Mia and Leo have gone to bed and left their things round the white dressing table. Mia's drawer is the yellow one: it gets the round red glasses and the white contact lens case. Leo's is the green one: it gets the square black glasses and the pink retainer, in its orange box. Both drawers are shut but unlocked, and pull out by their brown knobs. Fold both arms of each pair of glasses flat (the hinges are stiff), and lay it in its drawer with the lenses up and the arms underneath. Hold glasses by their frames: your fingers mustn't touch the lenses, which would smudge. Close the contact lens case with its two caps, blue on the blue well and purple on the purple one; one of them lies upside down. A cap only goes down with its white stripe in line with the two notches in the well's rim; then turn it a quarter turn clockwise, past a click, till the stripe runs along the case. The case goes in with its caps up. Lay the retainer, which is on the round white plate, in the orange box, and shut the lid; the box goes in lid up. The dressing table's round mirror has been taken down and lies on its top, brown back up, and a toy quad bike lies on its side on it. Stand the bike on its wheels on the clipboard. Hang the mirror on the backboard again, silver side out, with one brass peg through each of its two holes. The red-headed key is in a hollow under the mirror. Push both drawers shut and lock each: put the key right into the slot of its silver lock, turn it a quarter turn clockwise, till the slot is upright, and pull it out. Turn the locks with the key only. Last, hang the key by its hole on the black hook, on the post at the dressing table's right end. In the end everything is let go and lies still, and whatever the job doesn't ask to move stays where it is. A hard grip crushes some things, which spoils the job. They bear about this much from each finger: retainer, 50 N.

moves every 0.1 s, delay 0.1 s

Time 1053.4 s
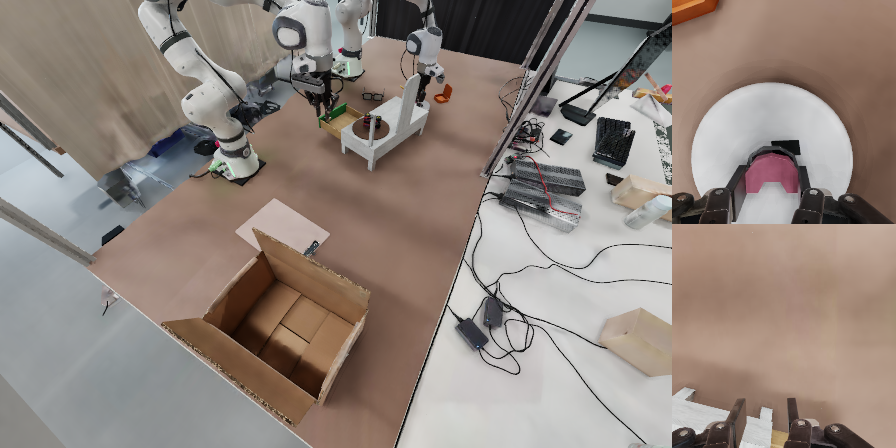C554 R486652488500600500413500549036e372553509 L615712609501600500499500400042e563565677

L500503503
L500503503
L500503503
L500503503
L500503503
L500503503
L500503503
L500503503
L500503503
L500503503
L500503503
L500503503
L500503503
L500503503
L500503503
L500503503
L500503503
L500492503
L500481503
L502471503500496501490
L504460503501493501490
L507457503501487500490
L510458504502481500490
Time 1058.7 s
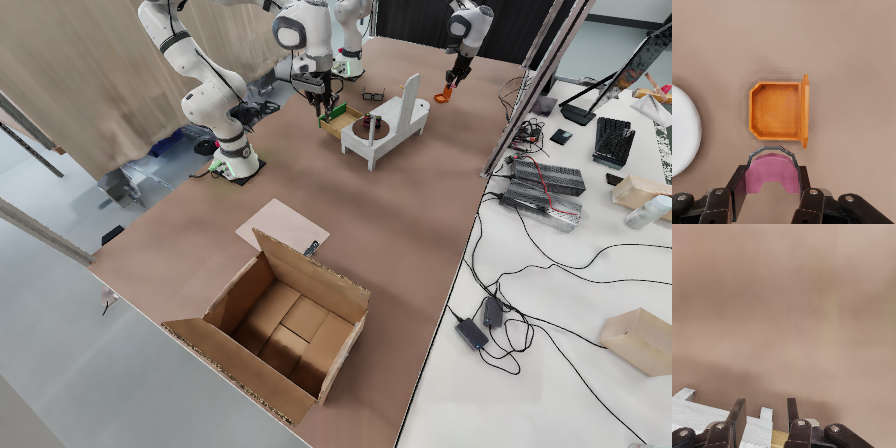C554 R486652488500600500413500549036e372553509 L658692616496599513595500531042e570576669

L497500502
L498501502
L498501501
hold
hold
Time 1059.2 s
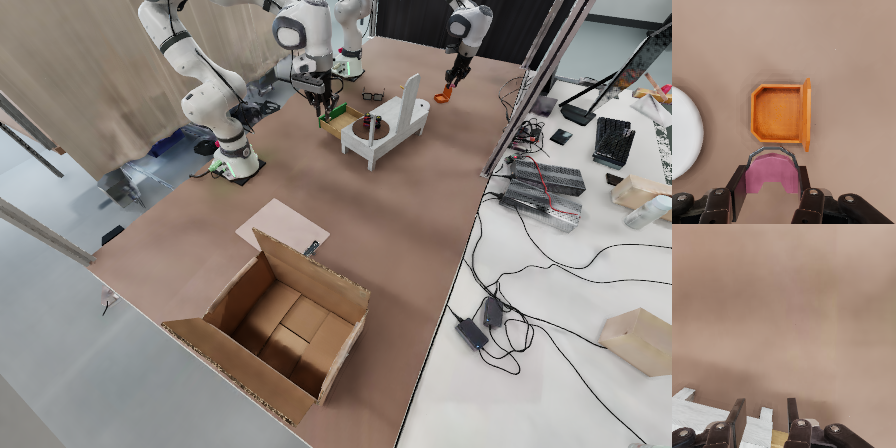C554 R486652488500600500413500549036e372553509 L658692617495599514595500532042e570575669

hold
hold
hold
hold
hold
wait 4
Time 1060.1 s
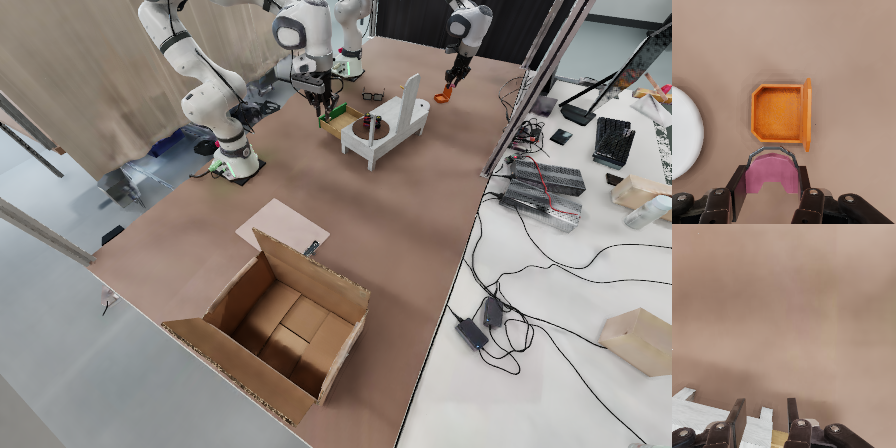C554 R486652488500600500413500549036e372553509 L658692617495599513595500532042e570575669

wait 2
L499514510
L496528519500501500490
L494540526
L494544530500502501490
L497540524
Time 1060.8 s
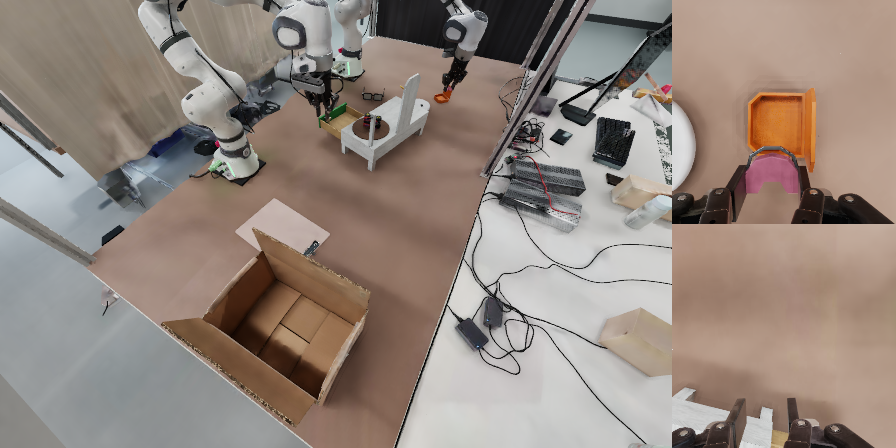C554 R486652488500600500413500549036e372553509 L656699621496599513595500531042e570575669

L500535515
L502523506
L504514501
L504507499
L503507499
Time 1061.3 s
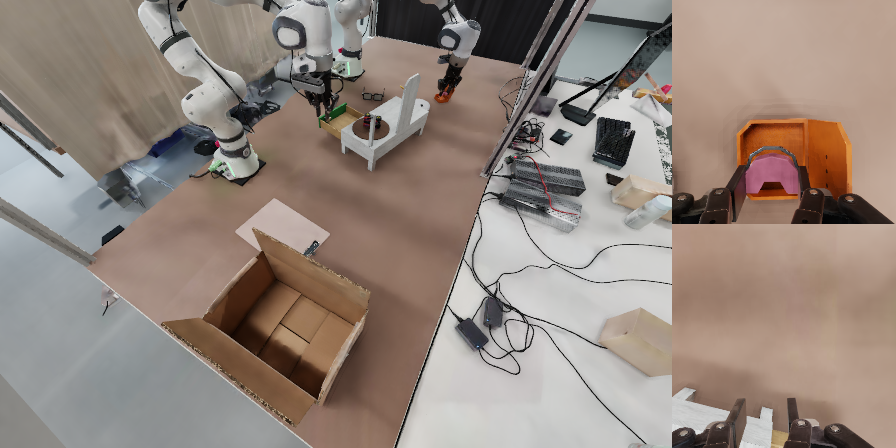C554 R486652488500600500413500549036e372553509 L655708626496599513595500530042e572576669

L503510499
L503513499
L503515499
L502518499
L501520499
L500522498
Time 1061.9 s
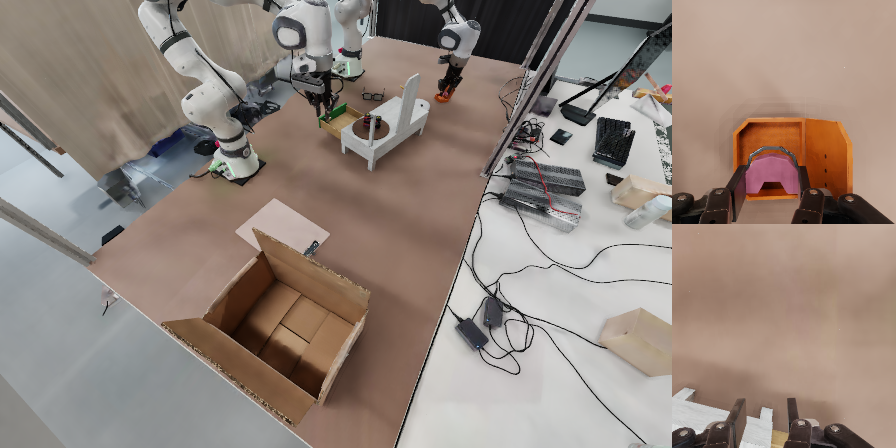C554 R486652488500600500413500549036e372553509 L656708627497599513595499530042e572577669

L498521498
L497521498
L496520498
L496520498
L496520498501501502514
L496520498501501502506
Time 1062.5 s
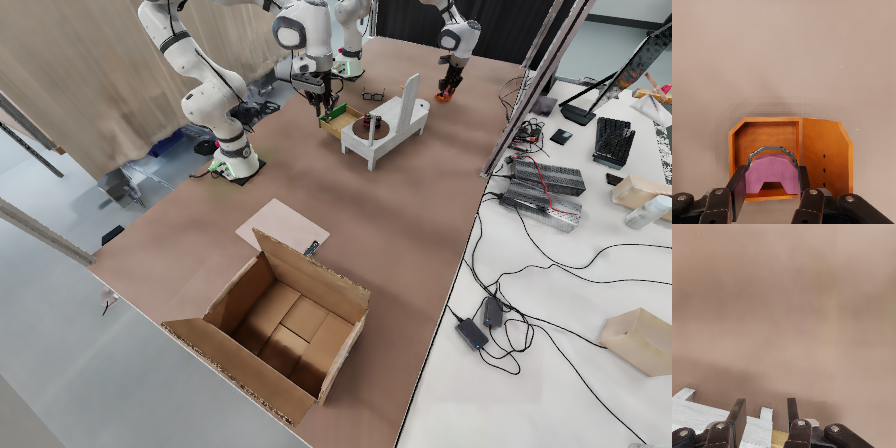C554 R486652488500600500413500549036e372553509 L657708627498599512595499530042e572577669

L496520498501501502506
L498518498
L498517499
L498517499
L498517499
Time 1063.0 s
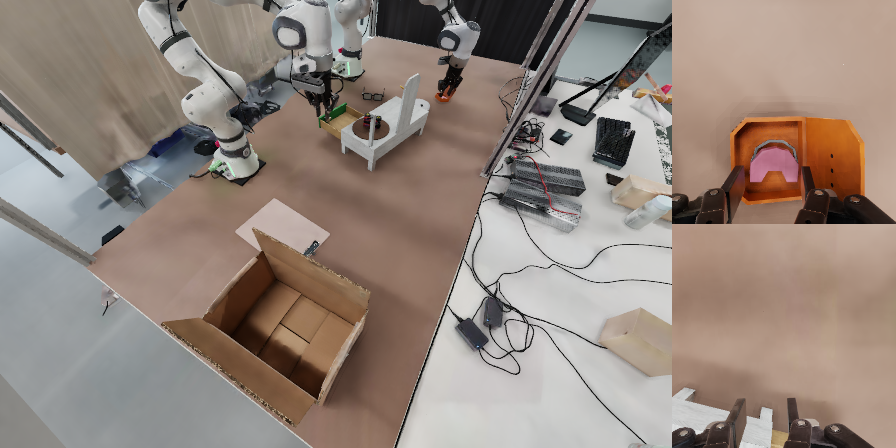C554 R486652488500600500413500549036e372553509 L656709626497599512596499530047e572577669

L498517499
L498517499
L498517499
L498517499
L498517499
L498517499
L498517499
L498517499
L498517499
L498517499
L498517499
L498517500
L498517500
L498517500
L498517500
L498517500
L498517500
L497505500
L497494500
L497477500497500501500
L497460500493500500500
L497449504491500499500
L496444509491500498500
L492452520492500498500
L489463528494500498500
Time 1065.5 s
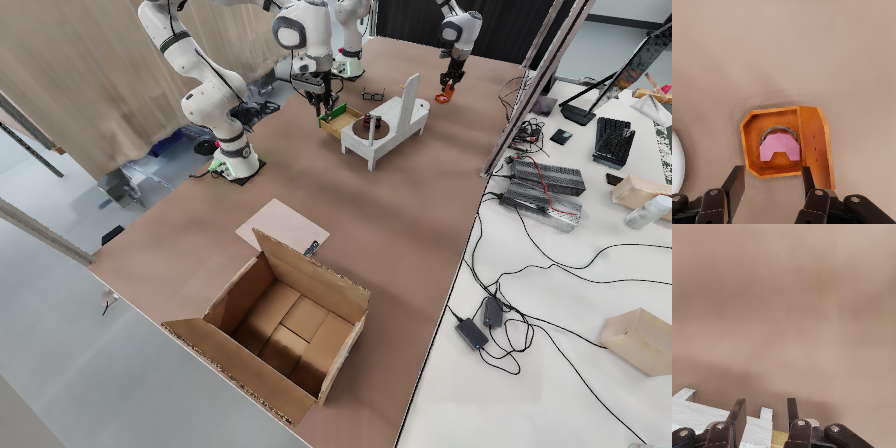C554 R486652488500600500413500549036e372553509 L657699625498600505596500529047e569571673

L485477538496500499500
L482486545
L482493543
L484495540
L488502528
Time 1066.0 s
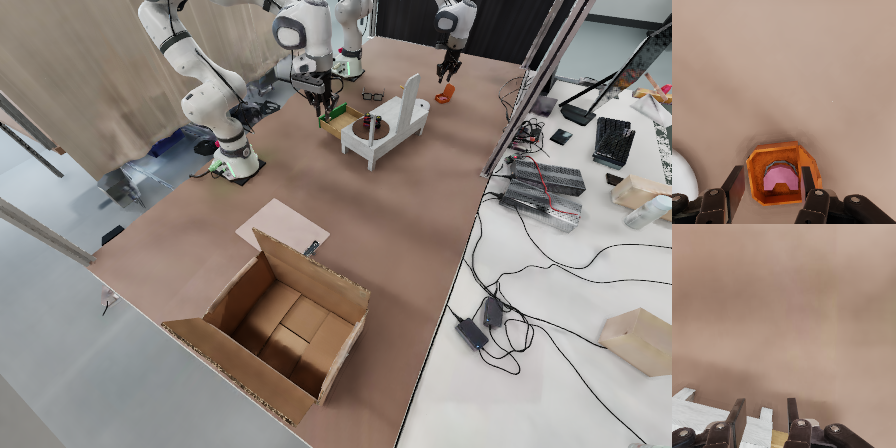C554 R486652488500600500413500549036e372553509 L653695638499600502596501529047e565563682

L492508519
L496512508
L500514502
L504511495
L507508490
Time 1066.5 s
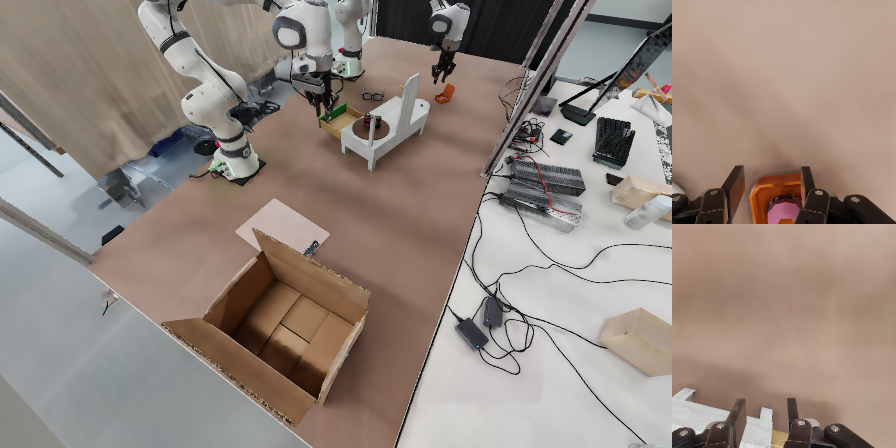C554 R486652488500600500413500549036e372553510 L649700644499600501596501530047e564562683

L510504484
L514500479
L517499473
L518500470
L517505470
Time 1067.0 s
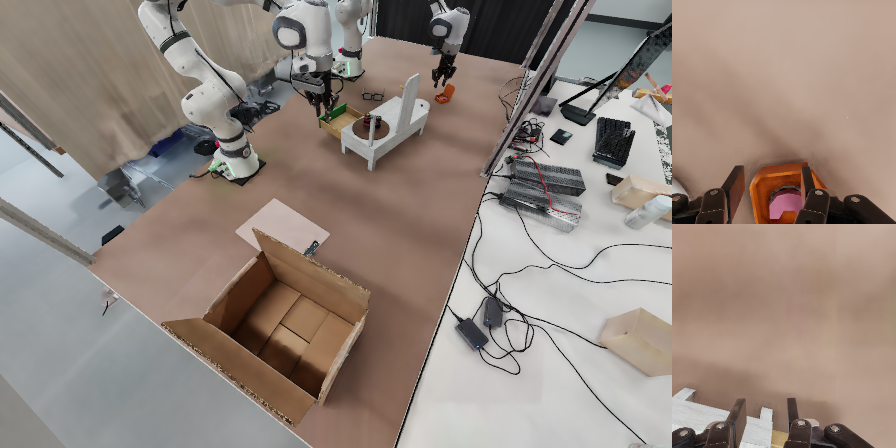C554 R486652488500600500413500549036e372553510 L650703639499600500596501528047e566565680

L516509471
L515514474
L514518477
L512517483
L511515487
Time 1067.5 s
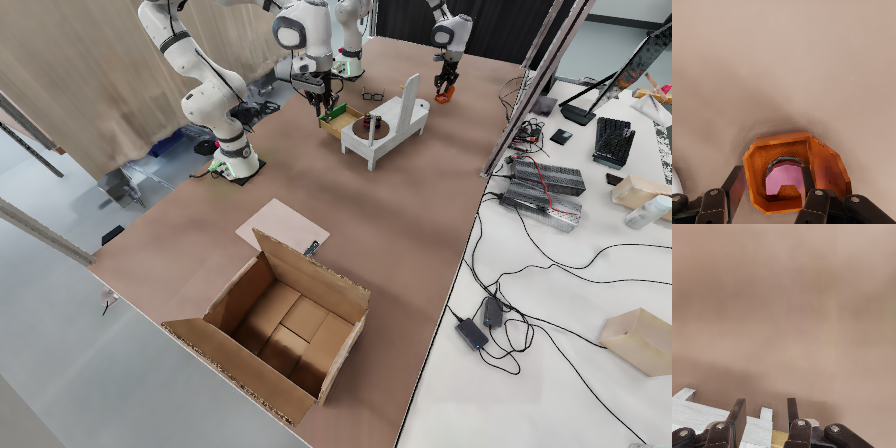C554 R486652488500600500413500549036e372553510 L653707630500600499596500527047e569570676

L508515490
L505517491
L504514493
L505514495
L505513496
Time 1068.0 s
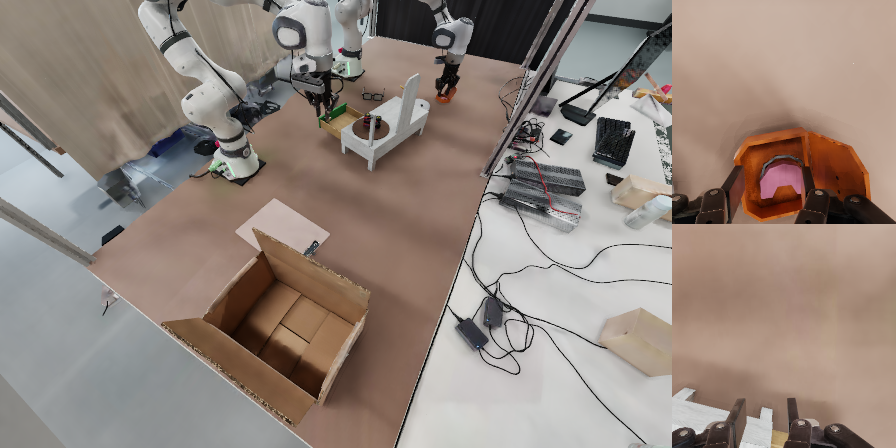C554 R486652488500600500413500549036e372553510 L654709627500600499596500528047e571572674

L506513497
L506513497
L506513498
L507512499
L507512500
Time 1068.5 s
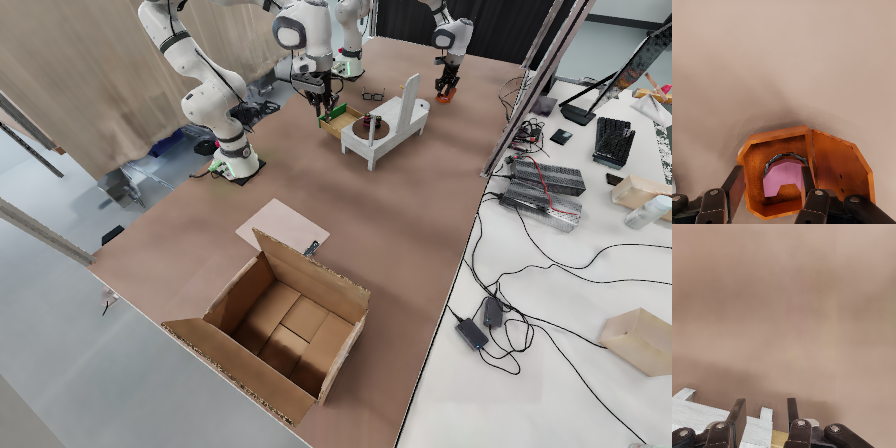C554 R486652488500600500413500549036e372553510 L654710627500600499596500528047e571572673

L507511500
L507511500
L507511500
L507511500
L507511500
L507511500
L507511500
L505507500
L503503500501499500500
L502500500
L500496501500500500500
L500492501
L500488501
L500484501
L500480501
L500472501
L499465502
L498458503
L498453505
L497458506502505501500
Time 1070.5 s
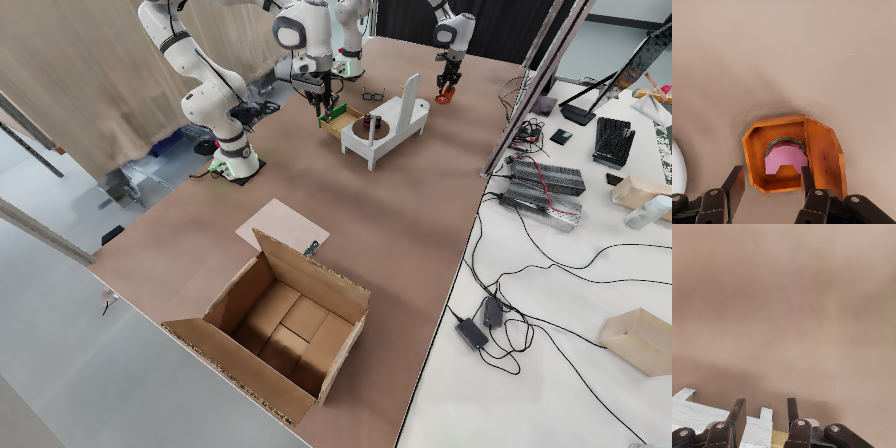C554 R486652488500600500413500549036e372553510 L654703625500600497596501528047e569570675

L496465506502510500500
L496475507503515500500
L495483507503517500500
L493487507503524500500
L491488506502531500500
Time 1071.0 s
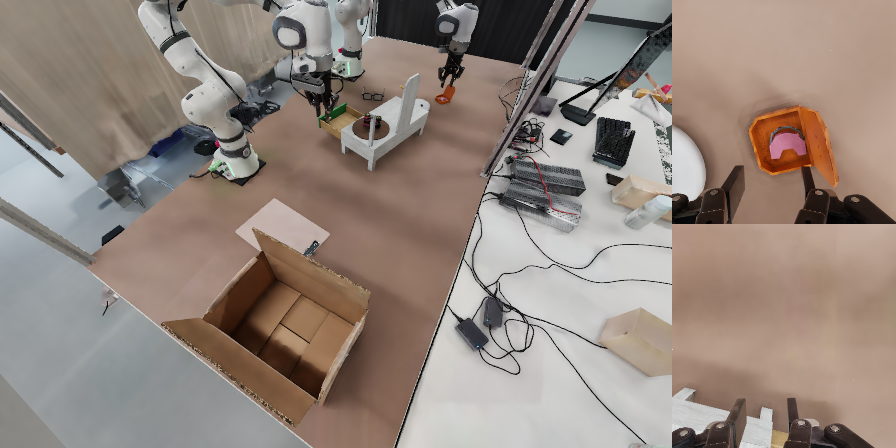C554 R486652488500600500413500549036e372553510 L654695625500600497599500513047e566566678

L490487506502540500500
L490486506502546500500
L490485507502550500500
L490484508502552500500
L490484508501553500500
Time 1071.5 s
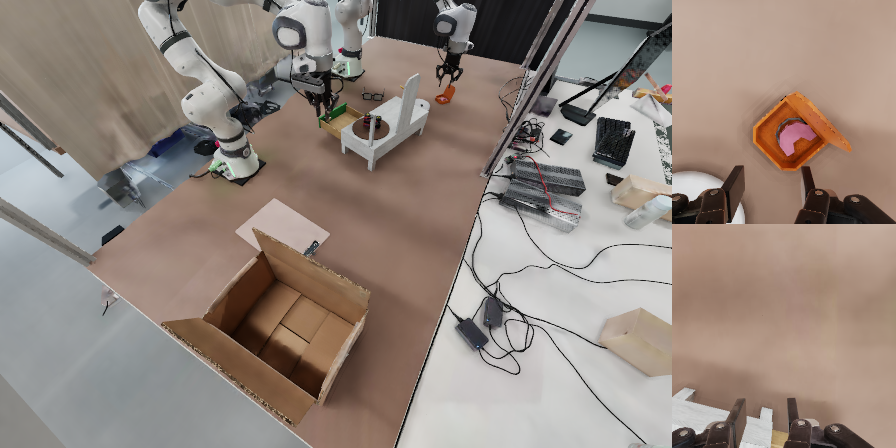C554 R486652488500600500413500549036e372553510 L651695625500600499592500461047e566565680

L490484508501553500500
L491485508501550500500
L492485508502547499500
L493486508502539499500
L495487508502531499500
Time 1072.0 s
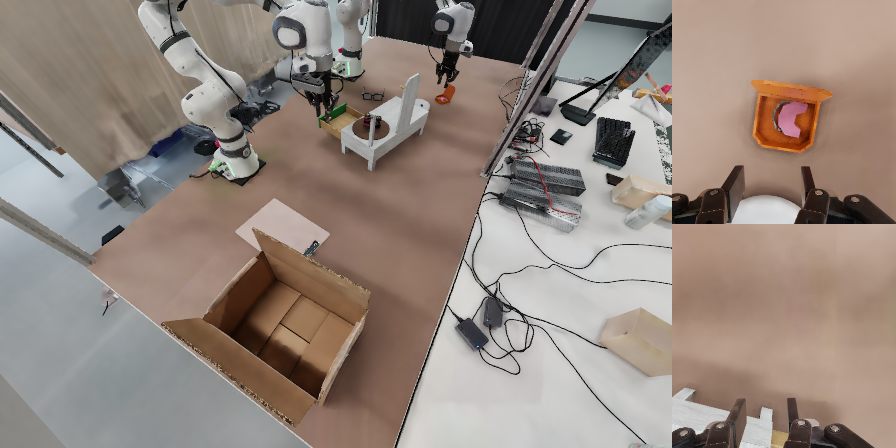C554 R486652488500600500413500549036e372553510 L648694625499600499550499413047e565563683

L497488508501520499500
L499488508501511499500
L500489508501505499500
L501489507501503499500
L502489507
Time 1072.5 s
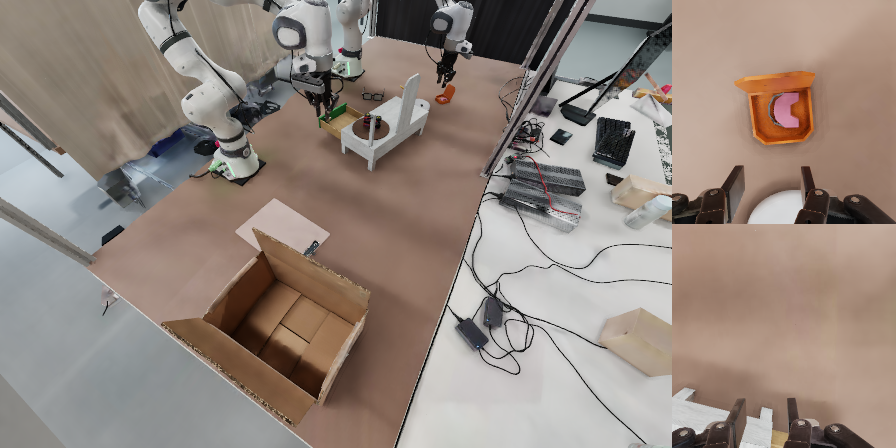C554 R486652488500600500413500549036e372553510 L646693625499600499531500405047e565562684

L502489507
L501490506
L500493505
L498497503
L498500501
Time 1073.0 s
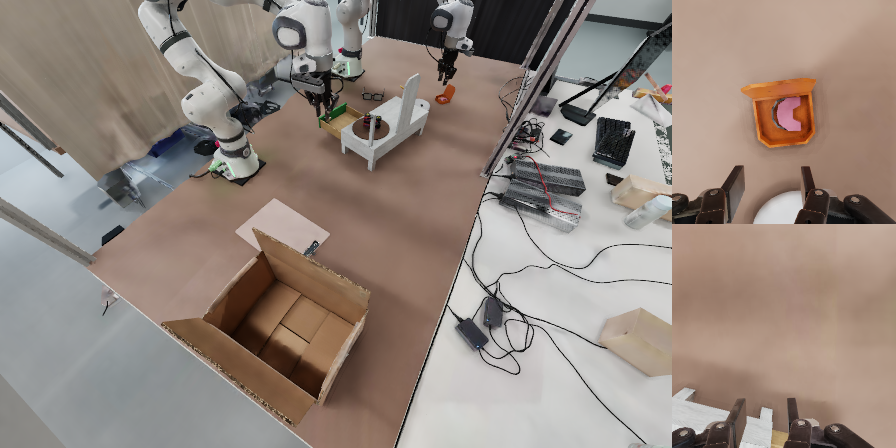C554 R486652488500600500413500549036e372553510 L647690626501600500529499404047e564561685

L498501500
hold
hold
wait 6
L520502505500497500500
L538503511500495500500
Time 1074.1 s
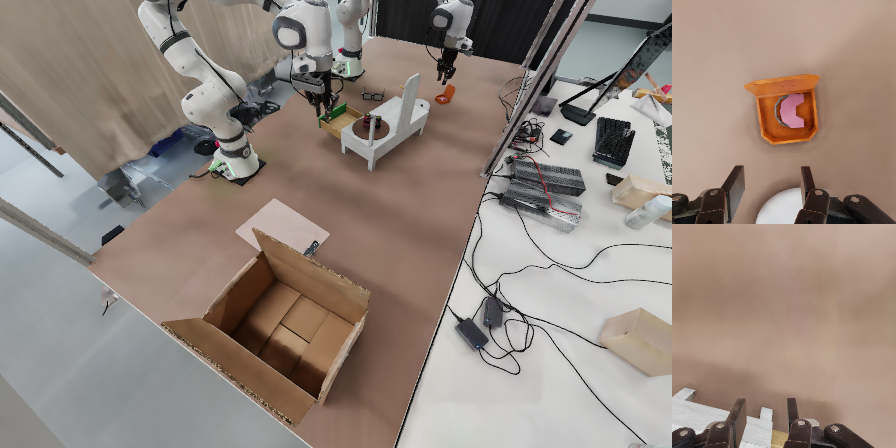C554 R486652488500600500413500549036e372553510 L646690627500600500529500404047e564561686

L555504517500493500500
L566506518500492500500
L561509514500493501500
L553511508499495501500
L540517501499496501500
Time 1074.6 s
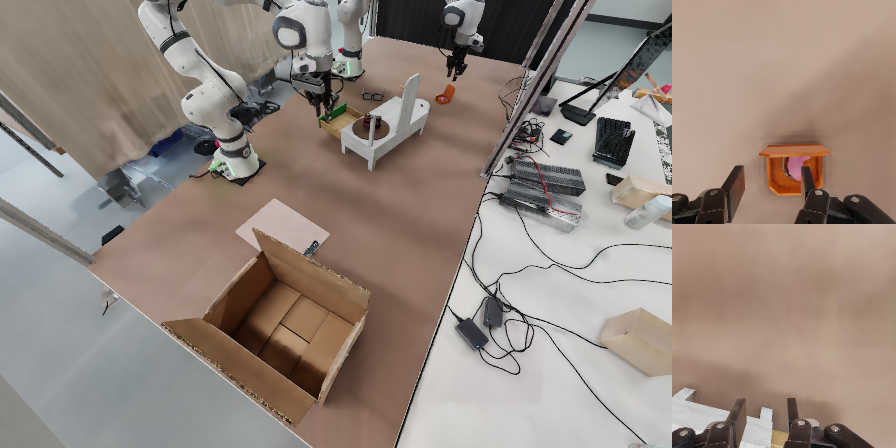C554 R486652488500600500413500549036e372553510 L664690635501600501537501407047e571566685

L530522497499497501500
L518527493
L510531492
L504527491
L502522490
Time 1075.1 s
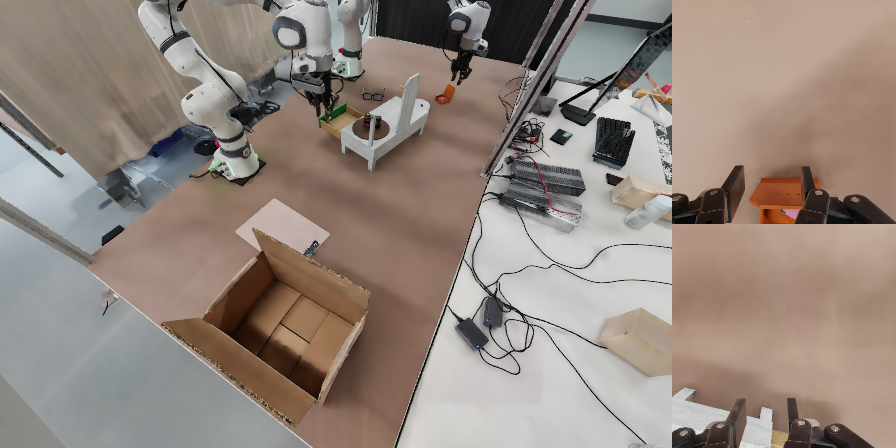C554 R486652488500600500413500549036e372553510 L670697636499600502540502408047e577572683

L498514487
L494509485
L487505482497499499500
L481504481497499499500
L476505482498498499500
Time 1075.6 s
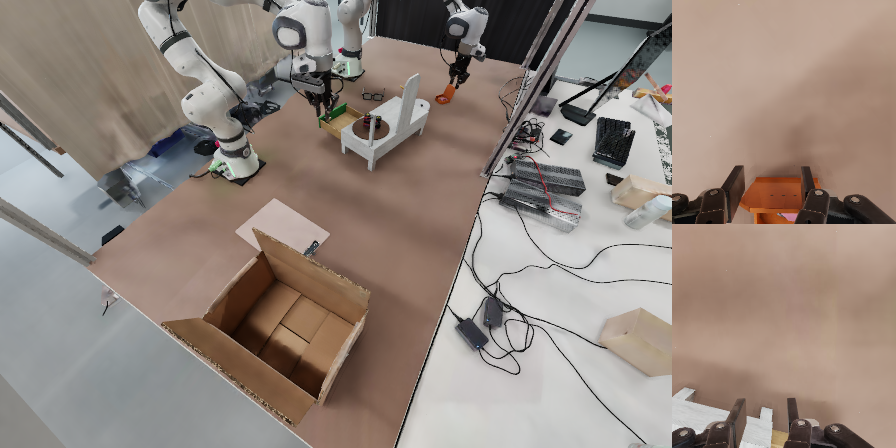C554 R486652488500600500413500549036e372553510 L668701634499600502539503408047e578574681

L472505483498498498500
L472508485498498498500
L472510487498498498500
L476514490498498498500
L479518491498497499500
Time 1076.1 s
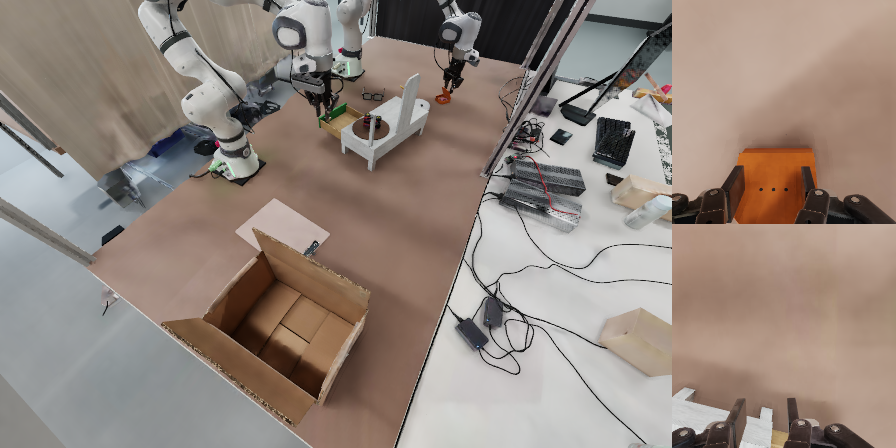C554 R486652488500600500413500549036e372553510 L659705628499600502538502408047e575572679

L485517494498497499500
L490516494498497498500
L494515495498498498500
L496516494498498498500
L498513494498498498500
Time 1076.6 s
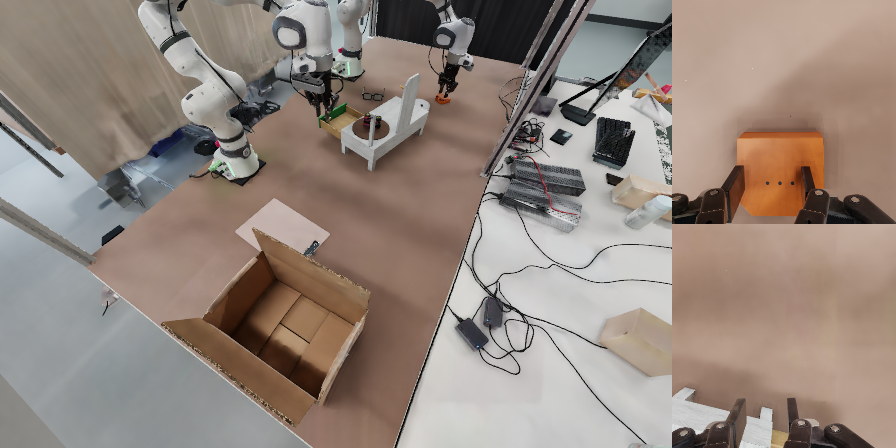C554 R486652488500600500413500549036e372553510 L654710628499600502538502408047e575572678

L500510494498497499500
L500507494498497499500
L501506494498497499500
L501506494498497499500
L501506494498498499500
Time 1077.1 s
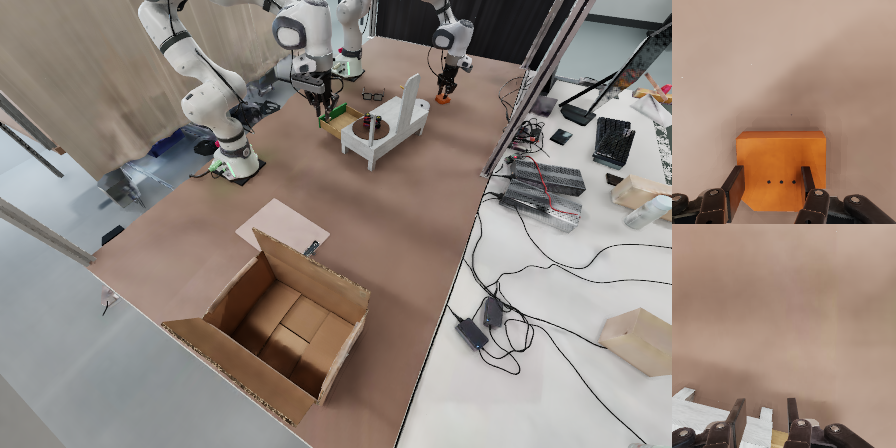C554 R486652488500600500413500549036e372553510 L654711628499600501538502408047e575573678

L500506495
L500506496
L499505498
L499505499
L499505500
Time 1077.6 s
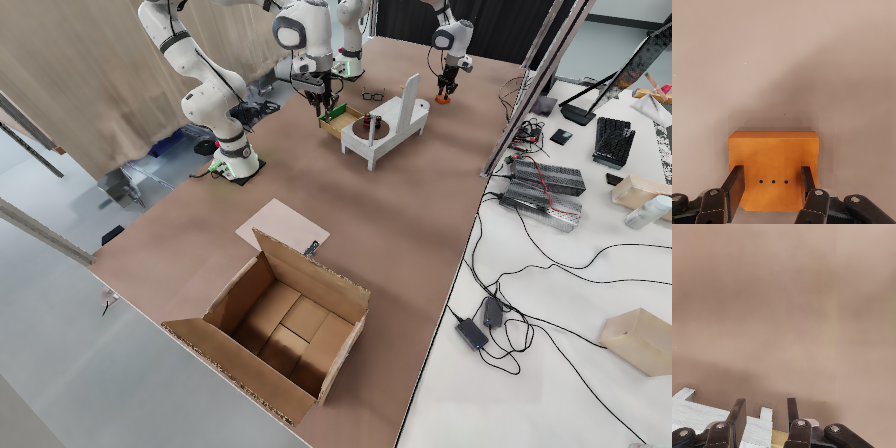C554 R486652488500600500413500549036e372553510 L654711626500600500540500408047e575573678

L499505500
L499505500
L499505500
L499505500
L499505500
L499505500
L499505500
L499507500
L499510500
L499509500
L499509500
L499509500
L499509500
L499509500
L499509500
L499509500
L499509500
L499509500
L499509500
L499509500
L499509500
L499509500
L499509500
L499509500
L499498500
L500487500
L498481500501500500540
L497476499501500500540
L494473499501500500537
L491472500501501500528
L484472500501501501519
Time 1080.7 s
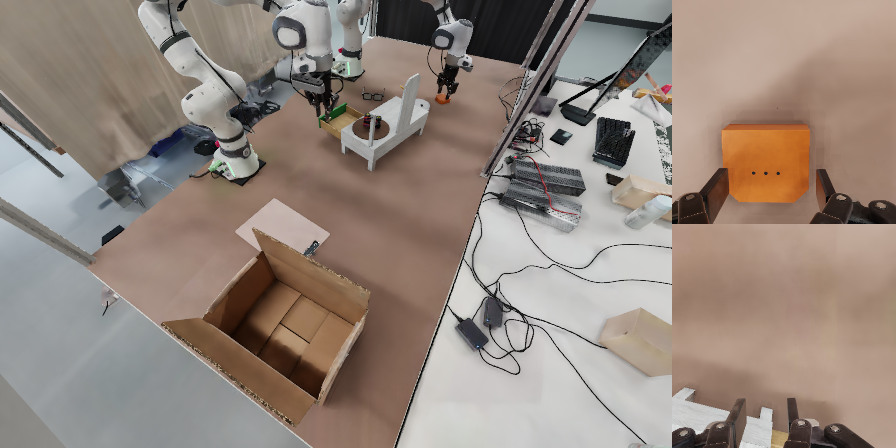C554 R486652488500600500413500549036e372553510 L654709624501600499540499408074e574572677

L478474501502501501509
L481477503
L486480506
L492482509
L495484512
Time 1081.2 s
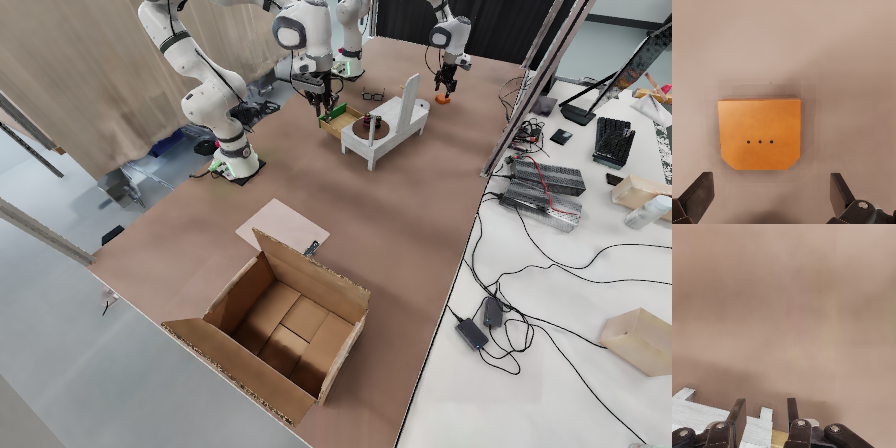C554 R486652488500600500413500549036e372553510 L649706621501600499539498408088e571570678

L497484512
L497485509
L498489506
L498494503
hold
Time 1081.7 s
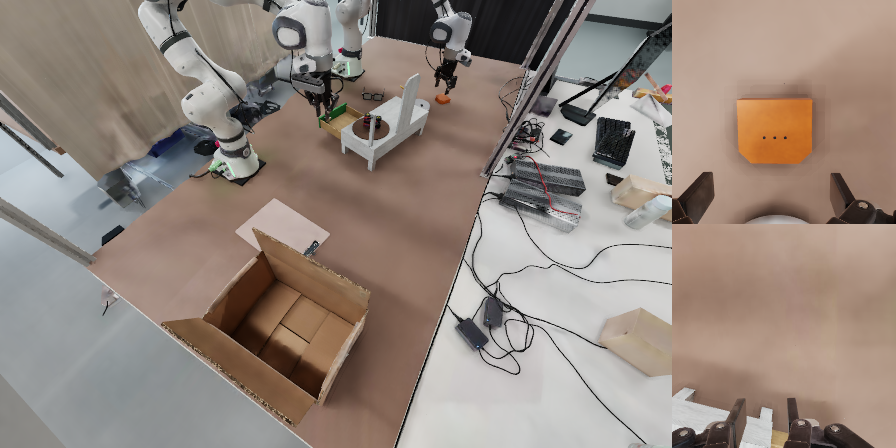C554 R486652488500600500413500549036e372553510 L648702623500600500540500408088e569567679

L500503500
L501504499
L502503498
L503502498
L503502498
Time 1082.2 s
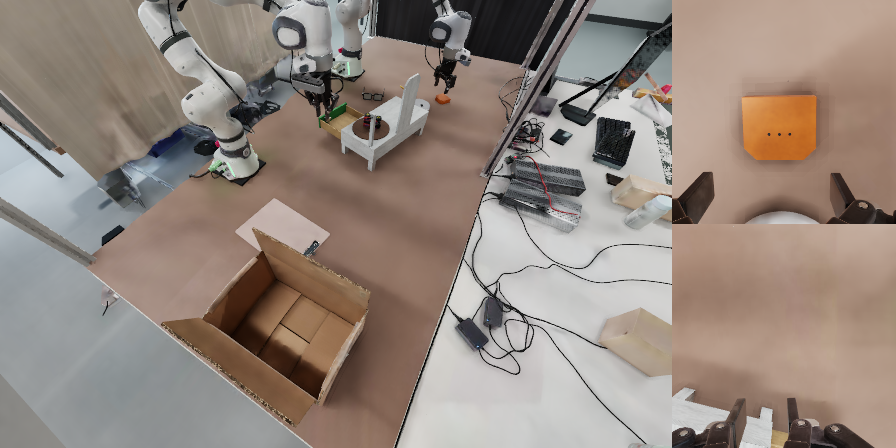C554 R486652488500600500413500549036e372553510 L647702624500600501539501408088e568567680

L503502498
L503502498
L503502498
L503502498
L512512502
L521521506499499500500
L524527507
L523531505
L517530502
L511528498
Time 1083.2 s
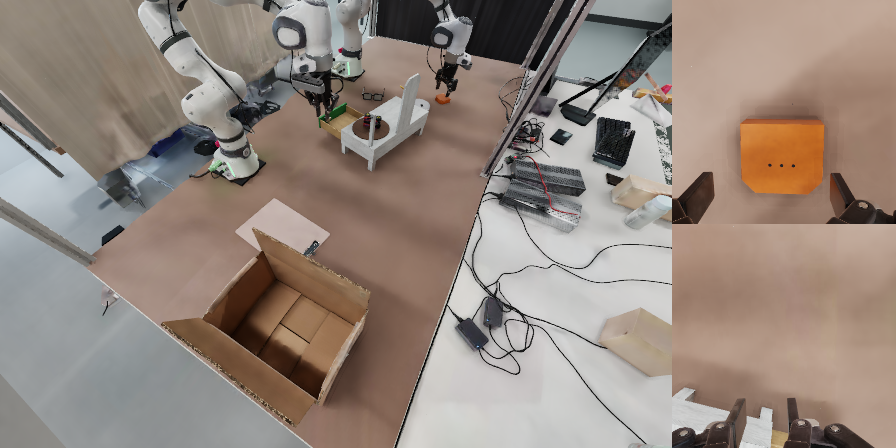C554 R486652488500600500413500549036e372553510 L652709627500600502541502409088e572571678

L507524496
L505522495
L504514495
L503507496
L503502496497501500500
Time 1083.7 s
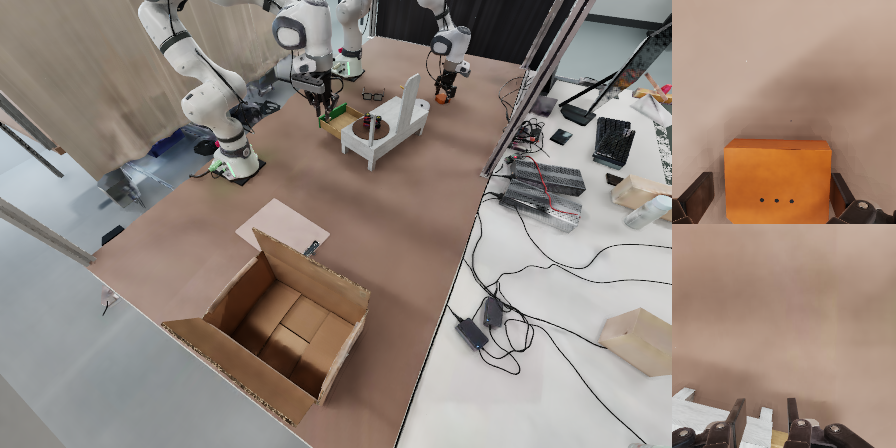C554 R486652488500600500413500549036e372553510 L654717627500600503541503409088e576576675

L503499496497501500500
L502499496497501500500
L502499496
L501500497497500501460
L500500498498500501460
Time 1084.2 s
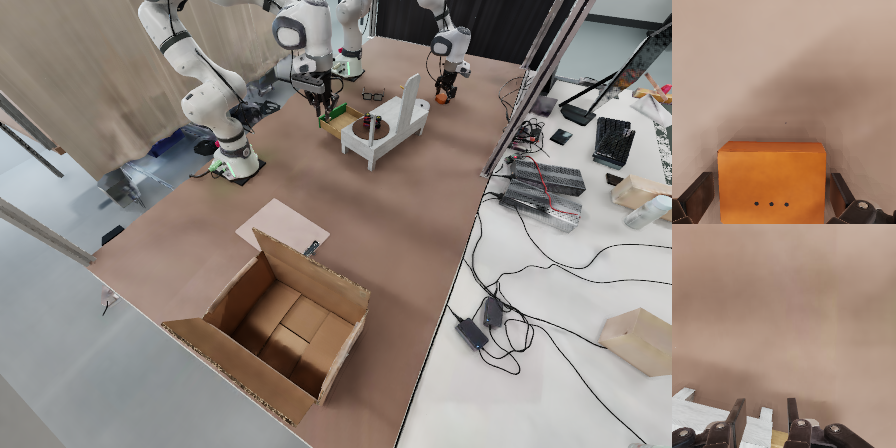C554 R486652488500600500413500549036e372553510 L655718627500600501540501409086e577577675

L500500499499500500460
L499501499499500500460
L499501499500500500460
L498501499500500500460
L498501499500500500460
